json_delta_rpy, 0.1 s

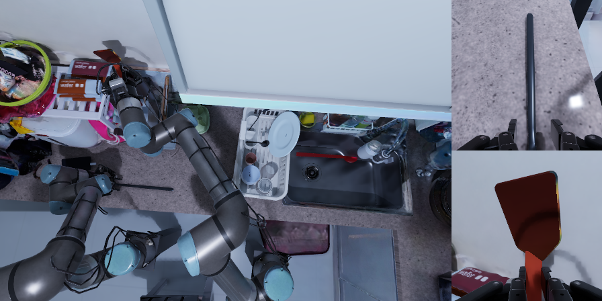R 665 384 664, 83 51 -24, 51 -86 -6, 21. L 286 469 245, 3 -50 -87, -100 -6 0, 45. Camera 231 -67 1472, 23 3 -97, 14 -99 0

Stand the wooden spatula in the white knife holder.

{"right": {"position": {"x": 0.2, "y": -0.1, "z": -5.9}, "grip": 0.00}, "left": {"grip": 0.50}}
